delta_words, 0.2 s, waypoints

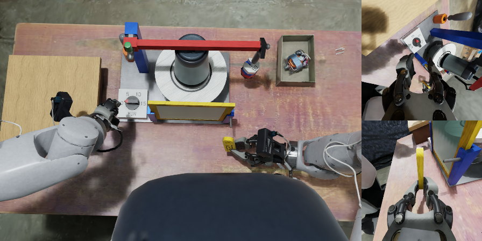R 152 982 90, -95 27 13, 19 23 95, 11. L -176 873 184, 14 86 49, 43 -50 76, 31. Camera 1067, 0 98 17, 100 0 0

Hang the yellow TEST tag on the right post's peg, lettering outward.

R right 7 down 6 away 12 tipaway 0 close 11 L left 4 up 3 away 12 tipnear 4 ccw 2 tipright 1 close 1
